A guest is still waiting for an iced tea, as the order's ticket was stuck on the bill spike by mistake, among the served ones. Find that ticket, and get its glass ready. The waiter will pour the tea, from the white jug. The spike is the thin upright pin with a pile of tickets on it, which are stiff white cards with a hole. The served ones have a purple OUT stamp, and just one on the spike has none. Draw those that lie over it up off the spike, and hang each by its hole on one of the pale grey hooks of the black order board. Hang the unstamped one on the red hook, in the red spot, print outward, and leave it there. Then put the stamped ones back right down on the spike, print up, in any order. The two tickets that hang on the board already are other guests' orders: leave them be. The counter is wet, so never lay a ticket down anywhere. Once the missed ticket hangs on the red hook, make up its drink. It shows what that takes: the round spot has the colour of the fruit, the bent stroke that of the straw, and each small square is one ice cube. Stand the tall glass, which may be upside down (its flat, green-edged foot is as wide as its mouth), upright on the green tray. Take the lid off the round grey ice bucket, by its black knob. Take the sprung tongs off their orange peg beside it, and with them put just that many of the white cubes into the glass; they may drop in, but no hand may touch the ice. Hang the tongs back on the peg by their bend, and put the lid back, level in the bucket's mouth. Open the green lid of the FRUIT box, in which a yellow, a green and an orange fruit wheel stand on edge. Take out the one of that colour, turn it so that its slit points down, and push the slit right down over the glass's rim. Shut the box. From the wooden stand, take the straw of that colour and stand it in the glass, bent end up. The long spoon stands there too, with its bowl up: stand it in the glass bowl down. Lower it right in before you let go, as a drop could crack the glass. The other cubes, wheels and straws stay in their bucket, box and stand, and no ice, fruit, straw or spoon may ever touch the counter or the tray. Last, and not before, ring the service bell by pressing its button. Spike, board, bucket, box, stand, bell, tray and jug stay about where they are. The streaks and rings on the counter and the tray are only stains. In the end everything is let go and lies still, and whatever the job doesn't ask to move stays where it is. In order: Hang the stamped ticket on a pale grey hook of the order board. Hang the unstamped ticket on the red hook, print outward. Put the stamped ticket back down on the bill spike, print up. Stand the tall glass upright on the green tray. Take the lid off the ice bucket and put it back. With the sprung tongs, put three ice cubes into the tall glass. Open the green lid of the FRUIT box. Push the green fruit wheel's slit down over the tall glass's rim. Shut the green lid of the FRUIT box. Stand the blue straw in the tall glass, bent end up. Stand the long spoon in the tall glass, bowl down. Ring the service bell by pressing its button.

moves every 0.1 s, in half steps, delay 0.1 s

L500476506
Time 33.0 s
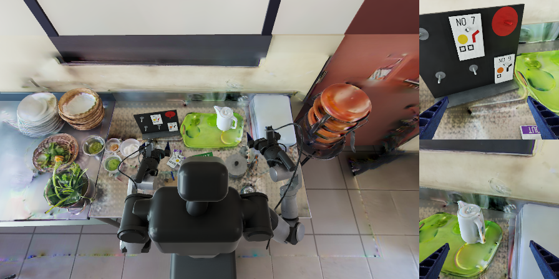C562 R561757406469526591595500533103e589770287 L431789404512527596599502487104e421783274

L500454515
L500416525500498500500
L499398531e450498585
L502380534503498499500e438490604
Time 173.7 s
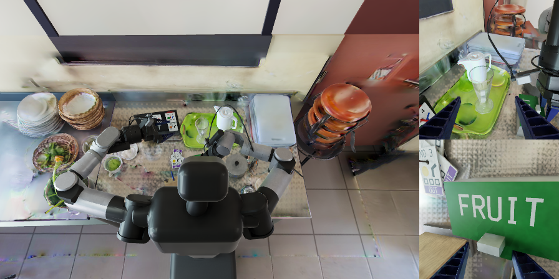C562 R492808372457590497588542519053e579735350 L455751403588525540541500409072e370720314

R495442517
R492440525
R490442539
R487448546
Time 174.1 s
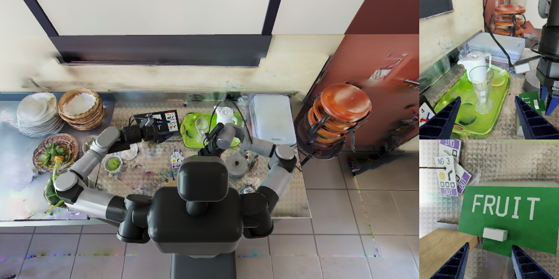C562 R492797376458591497589542519053e578730352 L455751403588525540541500409072e370720314

R487464546
R490476539
R493484529
R496490518
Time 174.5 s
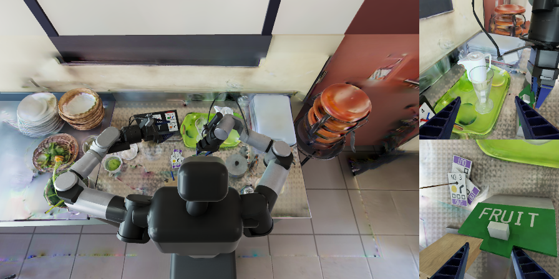C562 R489791384457590497588542520053e573727355 L455751403588525540541500409072e370720314

R496494513
R496494513
R495494515
R498494514e491508503
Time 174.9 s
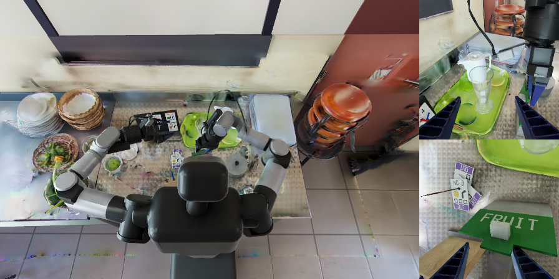C562 R489790387457590497588542520053e571727356 L455751403588525540541500409072e370720314

R496496511
R496498513
R498498514
R499496510
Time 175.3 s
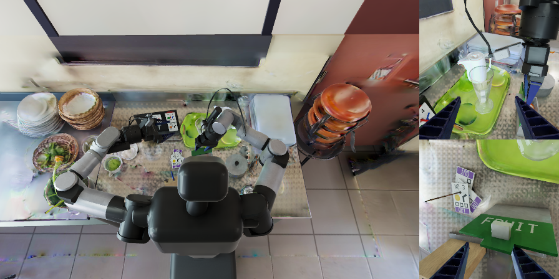C562 R488790389457590497588542520053e569728357 L455751403588525540541500409072e370720314

R499496504
hold
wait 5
R505502483501498498500
R508504467502498494500
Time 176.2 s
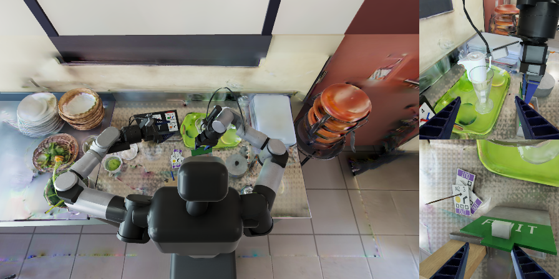C562 R488789390457590497588542520053e568727358 L455751403588525540541500409072e370720314

R513510466504500482482
R514514471505500472482
R513514473506498468490
R512514475505498470500
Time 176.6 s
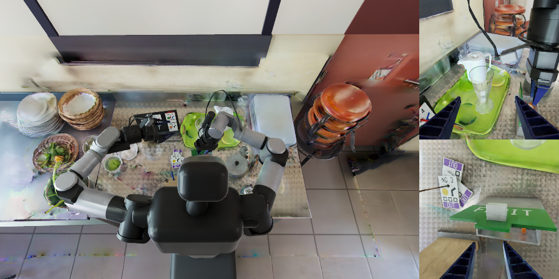C562 R490791384471596499594529520036e567725358 L455751403588525540541500409072e370720314

R508510482502498480500
R509508486503498484484
R510508488503500484484
R506508487503500484490
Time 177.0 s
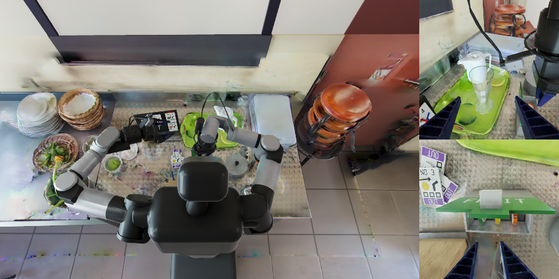C562 R492793380485599501597514521025e562722360 L455751403588525540541500409072e370720314

R506508489502500486500
R504506493501500492500
R506506494501500490500
R509506492502500488500
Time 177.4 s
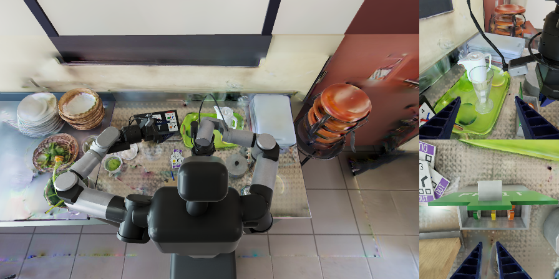C562 R493794378494600502597506522020e558722361 L455751403588525540541500409072e370720314

R505504491503500490500
R503502497
hold
hold
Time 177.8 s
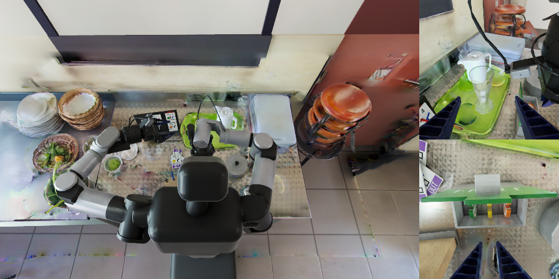C562 R494795377498600504598501521020e555721362 L455751403588525540541500409072e370720314

hold
R488516505
R472528508503500499500
R462542509504500501500
R464546507
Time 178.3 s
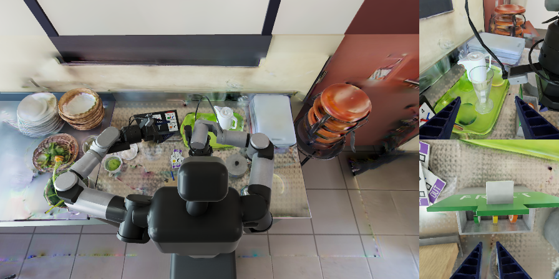C562 R490798378499600505598500522020e552723362 L455751403588525540541500409072e370720314

R473540504502502501500
R486534504
R495532503
R500530500
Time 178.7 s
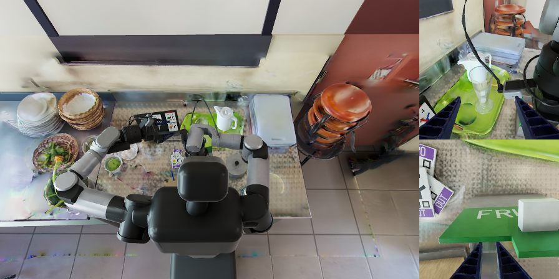C562 R486806379498600507598500521020e547727362 L455751403588525540541500409072e370720314

R500520500
R500516500
R500516500
R500516500
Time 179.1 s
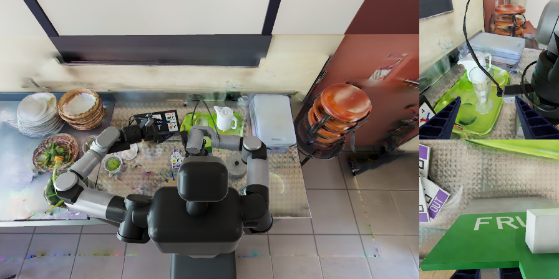C562 R486810379499600507598500521020e546729361 L455751403588525540541500409072e370720314

R500516500
R500516500
R500514500
R498510499
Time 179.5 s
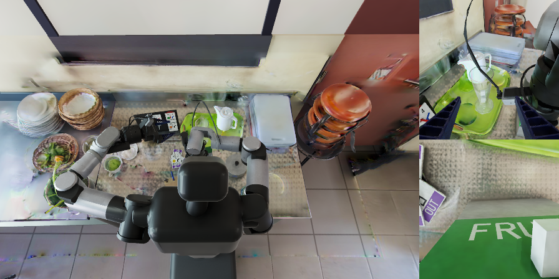C562 R486813379499600507598500521019e546730361 L455751403588525540541500409072e370720314

R497504497
R495502496
R495502496
R497502497
R497502497
R497502497
R497502497
R497502497
R497502497499500502486
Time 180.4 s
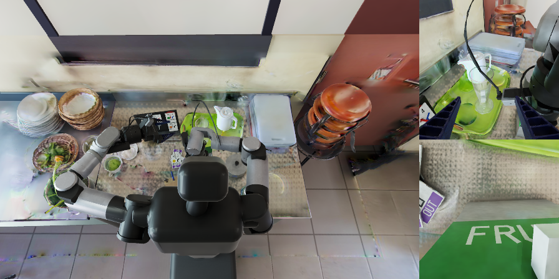C562 R486813379499600507598500521019e546731361 L455751403588525540541500409072e370720314

R497502497499500502486
R500500500500500500494
hold
hold
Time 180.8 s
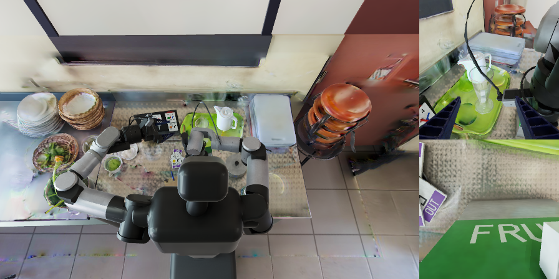C562 R485813379498600507598501521007e547730361 L455751403588525540541500409072e370721314

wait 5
R502476501 L501502498500498494500
R501452503 L499502496498496487500
R499432504 L501504492497496484500
R499426502 L501502492499498485500
R497448501 L502502494499498489500
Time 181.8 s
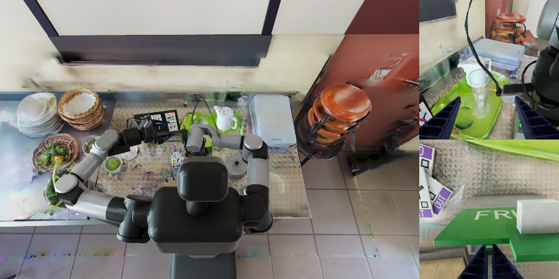C562 R486804379498600506598500521007e547726362 L455751402589518541543496410072e369724312

R499448496499502502500 L501502496497498489500
R502438486496502505500 L502500494498498487500
R499426489498502508500 L500502494498496487500
R500456494 L499502496499498491500
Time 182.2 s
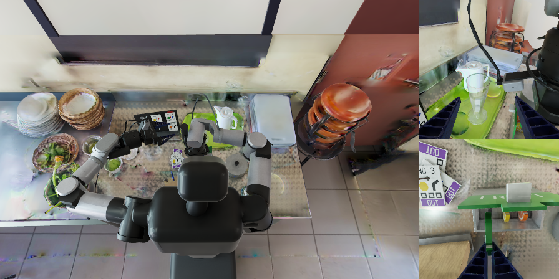C562 R486792377496600505598503520007e549720362 L455752401590510543544491410072e369728310

R496454501493504515500 L500502494497498489500
R495438503486508525500 L500500494497496482500
R495446509490508520500 L500504494499496485500
R494448506490508520500e529480495 L501502492499496485500
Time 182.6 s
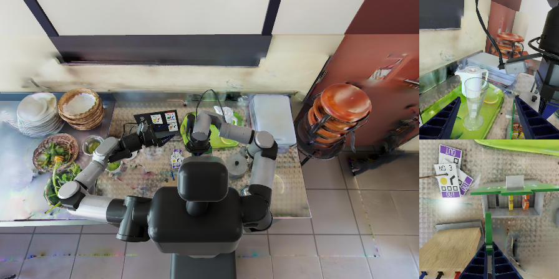C562 R485781377485599499598515516007e555717362 L455752400589503545545485412072e370733308

R492436504485508527500e536482493 L501500490498496480500
R496446511490508520500 L501502492497498484500
R494450506488508519500 L500502494497498484500
R494438505485510527500 L498500493498496480500
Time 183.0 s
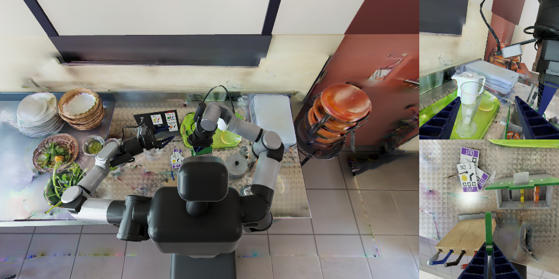C562 R483770377471595491595530509007e560714361 L455752398588493547544479413072e371739305

R499448510490508520500 L498504493498496487500
R495450509487508521500 L498502493497496484500
R489436507483510528500 L501500492498494479500
R496456511490508520500 L500504494498496487500
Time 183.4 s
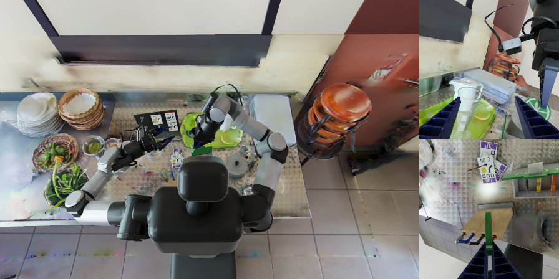C562 R482759378455588483589546500007e564714360 L455752397585483549544472415072e373746302

R493462510490508520500 L498500493498498487500
R489452509485510527500 L499498491497496478500
R488446519481512532500 L499506489495494475500
R486450519481512534500 L499504491497494476500
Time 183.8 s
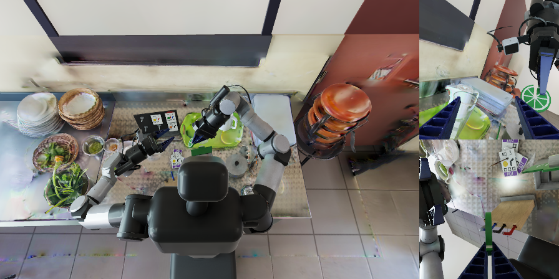C562 R480749380439576479579560489007e567716359 L455752395581473552542464417072e376753298

R483458520481512534500 L497500491497494476500
R485464520481512532500 L497502491495494475500
R483472522480512531500 L497502491495494475500
R481476521479512533500 L499502491497494476500
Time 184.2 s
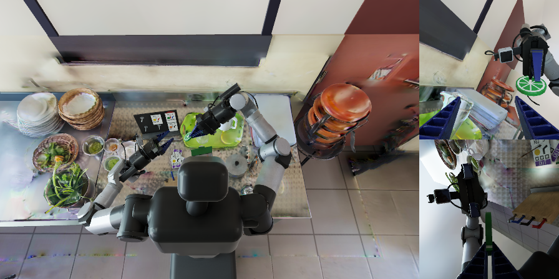C562 R477740384422557475562574474007e569722358 L454753394573461556538455419072e381761293

R479484525479512533500 L499504491497494476500
R481490527481512532500 L497504491497494476500
R479496527481512532500 L499504491495494475500e526526483
R479500527479512533500 L499504491495494475500e526524483
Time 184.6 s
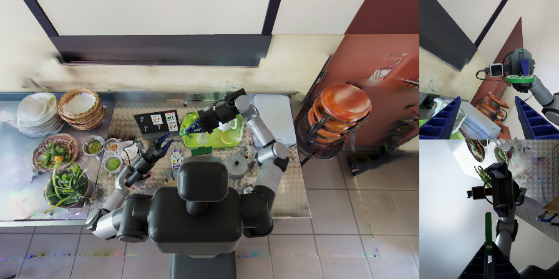C562 R472737388409533475541582459007e568731357 L453753392563451560533447422072e388768289

R476506530479512533500 L502504492495496477500
R475512532480512531500 L502502494497496478500
R488508519488506519500 L503500497498498487500
R491510516491506514500 L506498502498498493500
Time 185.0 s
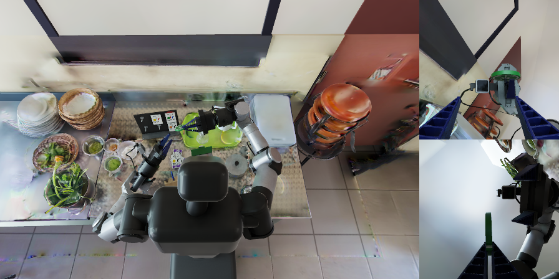C562 R467738394403510479520582446007e564742355 L453753391553443563527441424072e393773287

R488506519490506518500 L506494506498498493500
R486514519488506517500 L508492507501498492500
R494508513493504510500 L507494504
R497506510496504507500 L506494506
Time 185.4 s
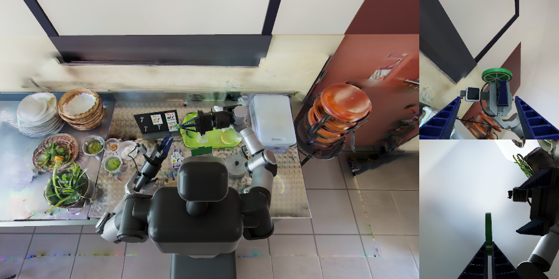C562 R465740397402498482509580440007e559746354 L454752392549441564525439425072e396775287

R496504507496504507500 L508492509
R495506509496504507500 L510490509499500497500
R495506509496502507500 L510490507
R496506507496502507500 L510490507
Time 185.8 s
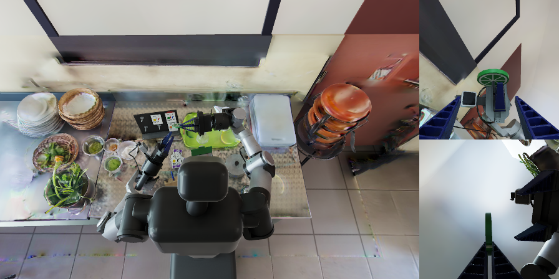C562 R464741398401493485504578438007e558748353 L455750393548441565525438425072e397775288

R496504505496502505500 L508490507
R499502504 L505494504
hold
hold
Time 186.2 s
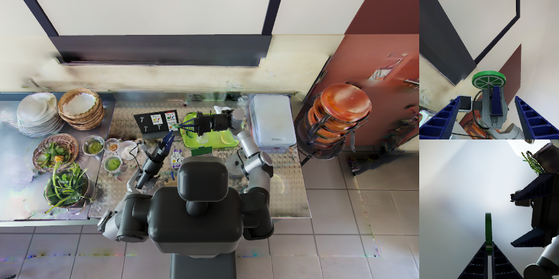C562 R463742399402490485502577436007e556749353 L456749394548441565525438425072e397776289

hold
L512490510501500498500
L519480519499498496500
L524474524
L523472526
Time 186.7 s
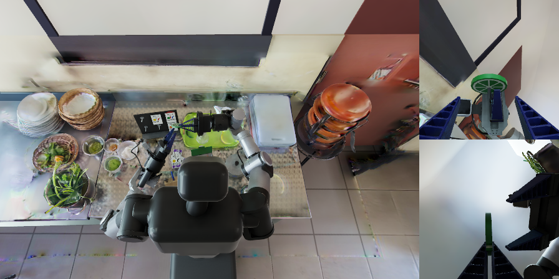C562 R463742399402490486501577436007e556749353 L459747397547441565524437426072e399777291

L519474525
L518476523
L511486512502500501473
L503494503502500501473
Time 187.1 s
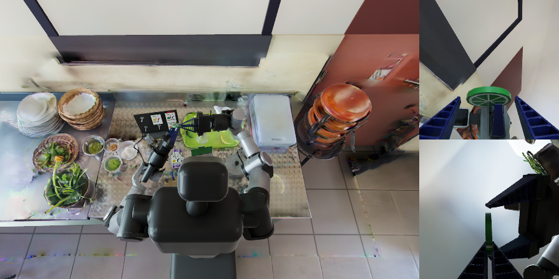C562 R463742399402490486501577436007e556749353 L462742402547440565524438426067e401778295

L500500500500500500484
L500500500500500500493
L500500500500500500493
L500500500500500500493
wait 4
R502500501500500500519
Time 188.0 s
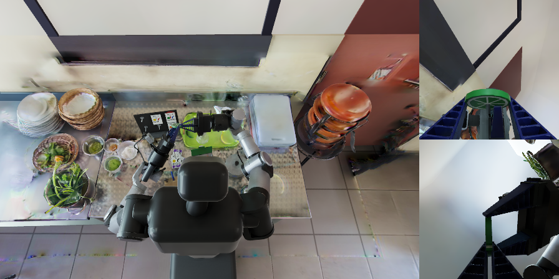C562 R463742399402490486501577436007e556749353 L463742402547440565524438426054e401778296

R502500501500500500519
R500500500500500500513
hold
hold
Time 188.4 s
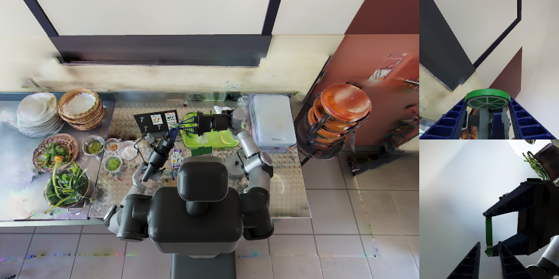C562 R463742399402490486501577436025e556749353 L463742402547440565524438426054e401778296

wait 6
R527502502 L491502501498500506490
R551506506 L482504505494498511490
R565516506510498488500 L491510514491496520490
R563524499520494477500 L508514519490496526490
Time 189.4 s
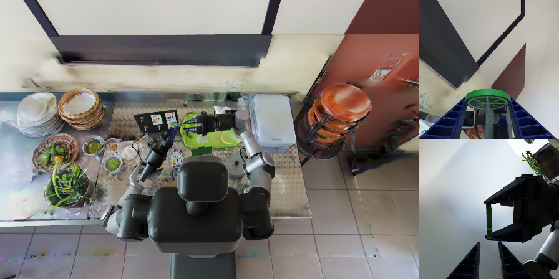C562 R470743400402491485503578437025e559748353 L461743403549445567529437428053e398776296

R558526495524492472500 L519514525488494530490
R549528492524492470500 L521514526488494532490
R547528490525492468500 L523514526488496532490
R548528488526492471500 L523514526488496532490
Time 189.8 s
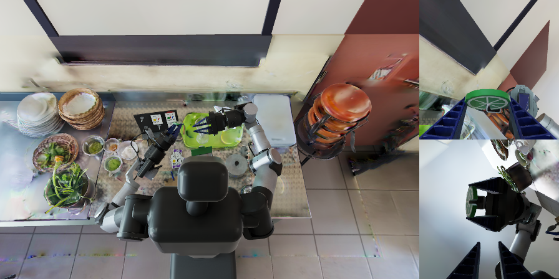C562 R481748399403514481522584451025e565741354 L464748409556464574545438436053e392771298

R550530489526490471500 L526516525487496534490
R552530487525490468500 L526516523487496534490
R552528489524492470500 L526514525488496532490
R552530487526490471500 L526516525486496531490
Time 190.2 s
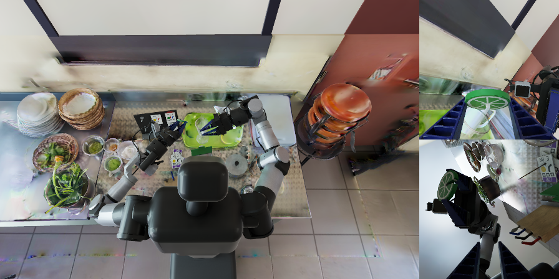C562 R491755397410538480543585469025e572735354 L469752415559486579562445444053e387765306

R553532485527490469500 L526516525486496531490
R554530488525492468500 L526514523488496532490
R554530488524492470514 L526516525487496534490
R554530488524490470514 L526516525487496534490
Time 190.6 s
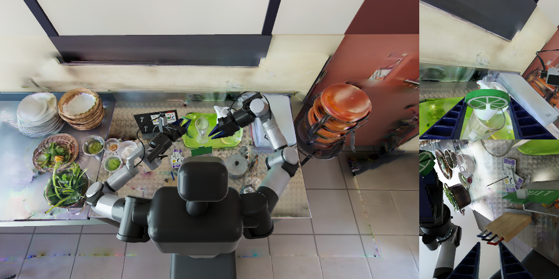C562 R503761394422560484562577487028e580730351 L473756421556508582575455453053e385757318

R554532488526490471508 L524514524488496532490e520464569
R556532488526492471500 L521516526486494531490
R557532487524492470500 L521514526485494533490
R554532488524492470500 L522512524488496532490
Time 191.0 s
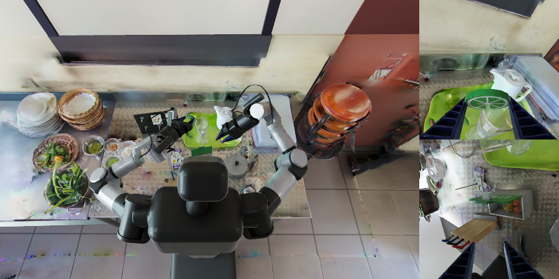C562 R514767392437578492578563504038e587725347 L477760426548530582586469461053e389749331

R532520491514494481500 L514506515494498519490
R526516491511494485500 L509508511493498515490
R532518493514496483500 L506514513493498517490
R532518493514496483500 L511508512495498515490
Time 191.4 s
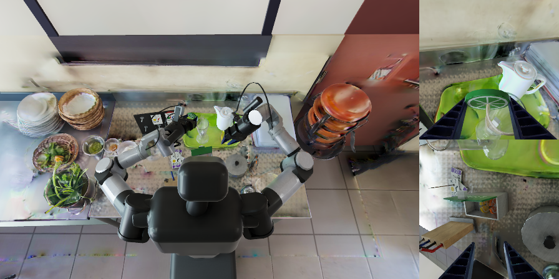C562 R522772391450586500585550515038e592723344 L480763429541542581591480464053e395744340

R523514495508496488500 L508508509494498513490
R516510497507498492500 L507512504496500507490
R513508498506498494500 L503514503499500504490
R511506497504498495500 L502518501
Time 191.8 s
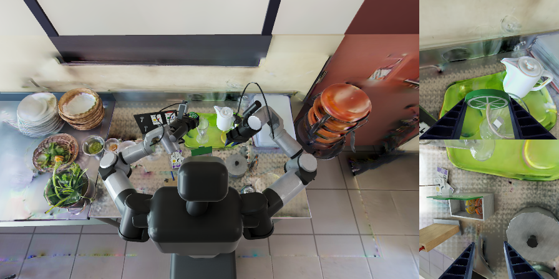C562 R526774390457590504589542520038e595721341 L481764430537547580593485466053e399742344

R509506499504500495500 L502516501499500504490
R511506499504500495500 L501516503
R509506497504500495500 L501516503499498504490
R509504499 L502514501
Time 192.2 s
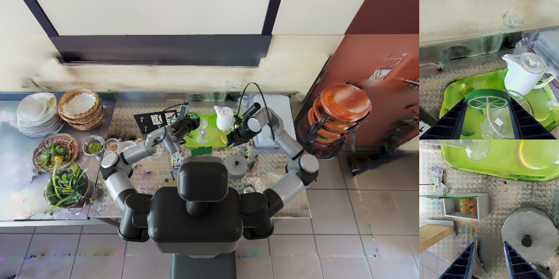C562 R528775389459591506590538522038e596721340 L481767431536548580593487466053e400743345

R504502499 L503508499
R504502501
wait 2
L500508500
L500512500502502501490
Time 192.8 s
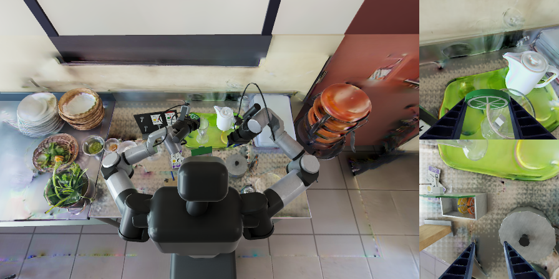C562 R529776389460592507590537522038e596721340 L482769431535549580593488467053e401744345

L501512498
L501512498
L500512500
L503510499
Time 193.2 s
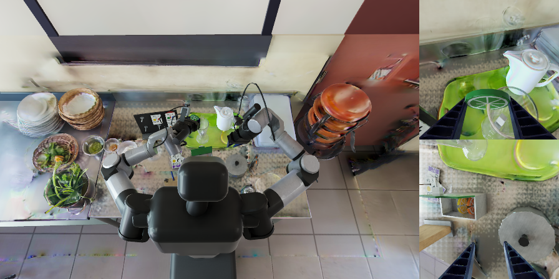C562 R529776389460592507590537522038e596721340 L482771431536548580593488466053e400745344

L503512499
L503512499
L501510498
L500510500
